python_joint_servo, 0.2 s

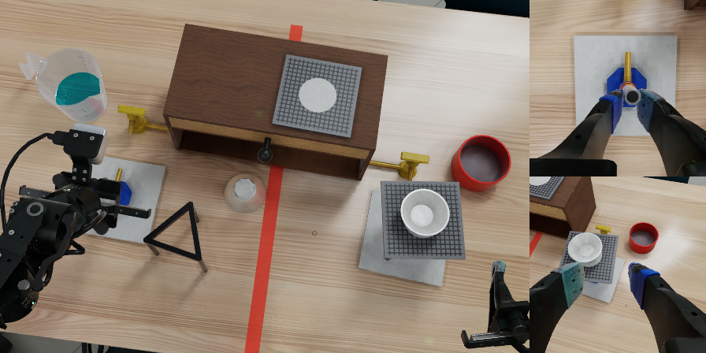R joints -69 46 41 121 54 15 -9, 223 -272 250, 83 22 -50, 25 -97 0, 35. L joints 3 -36 16 89 -36 11 45, 286 225 65, 49 -2 -87, -3 -100 0, 11. Camera 66 -31 899, 31 5 -95, 16 -99 0
right.servo_j([-1.202, 0.797, 0.724, 2.110, 0.940, 0.267, -0.153])
right.gripper.move(0.035)
left.servo_j([0.053, -0.620, 0.284, 1.561, -0.628, 0.195, 0.793])
left.gripper.move(0.011)

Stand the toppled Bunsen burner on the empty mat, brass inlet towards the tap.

right.gripper.move(0.036)
left.servo_j([0.046, -0.608, 0.295, 1.520, -0.618, 0.184, 0.765])
left.gripper.move(0.036)
